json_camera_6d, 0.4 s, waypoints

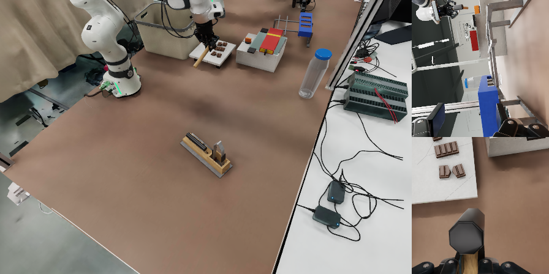R 15 -445 1109, 17 39 91, 82 45 -35, 19. L 665 -890 1526, -38 75 -54, 15 63 76, 65. Camera 851, -3 -59 -81
{"right": {"position": [0.015, -0.445, 1.109], "rotation": [0.540, -0.805, 0.247, 0.825, 0.447, -0.346], "gripper": 0.019}, "left": {"position": [0.665, -0.890, 1.526], "rotation": [-0.911, -0.212, 0.354, 0.150, 0.628, 0.763], "gripper": 0.065}}

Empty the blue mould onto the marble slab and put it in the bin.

{"right": {"position": [0.015, -0.445, 1.109], "rotation": [0.534, -0.807, 0.250, 0.828, 0.440, -0.348], "gripper": 0.000}, "left": {"position": [0.686, -0.869, 1.536], "rotation": [-0.952, -0.212, 0.221, 0.052, 0.599, 0.799], "gripper": 0.064}}
